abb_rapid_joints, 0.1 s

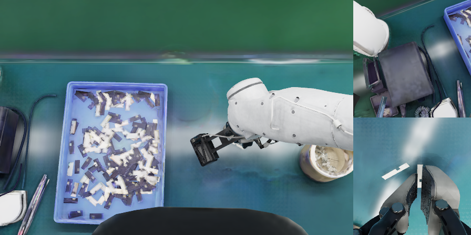R joints 22 -73 -56 -92 -28 -32 29, 396 -147 11, 1 1 -100, 91 42 1, 3. L joints 105 -52 -145 -120 11 -31 -77, 354 449 293, 76 -31 -57, -37 -93 2, 120. Camera 181 0 984, 26 0 -97, 0 -100 0
T_ROB_R: MoveAbsJ [22.4,-72.7,-55.7,-91.7,-28.4,-31.6,28.6], vmax, fine, tool0;
T_ROB_R: g_MoveTo 3.3;
T_ROB_L: MoveAbsJ [104.9,-52.3,-144.8,-120.4,10.6,-30.9,-77.2], vmax, fine, tool0;
T_ROB_L: g_MoveTo 120.2;

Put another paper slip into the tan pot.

T_ROB_R: MoveAbsJ [24.2,-72.1,-55.6,-93.2,-27.6,-32.1,29.0], vmax, fine, tool0;
T_ROB_R: g_MoveTo 0.0;
